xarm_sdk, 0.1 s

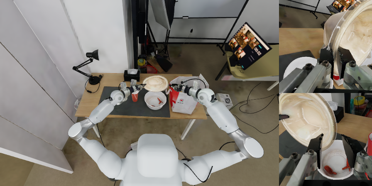R 607 -183 414, 70 58 -41, 55 -81 -21, 33. L 649 34 372, 64 -73 -23, -61 -67 43, 10. Camera -107 64 1179, 63 2 -78, 2 -100 0
right.set_servo_cartesian([607.4, -183.4, 413.7, -152.7, -62.7, 9.4])
right.set_gripper_position(273)
left.set_servo_cartesian([648.7, 33.6, 371.5, 118.5, -60.9, 15.6])
left.set_gripper_position(80)

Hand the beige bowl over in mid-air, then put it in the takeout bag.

right.set_servo_cartesian([614.6, -178.0, 405.4, -150.6, -63.3, 7.5])
right.set_gripper_position(270)
left.set_servo_cartesian([648.5, 33.6, 371.5, 118.5, -61.0, 15.5])
left.set_gripper_position(52)
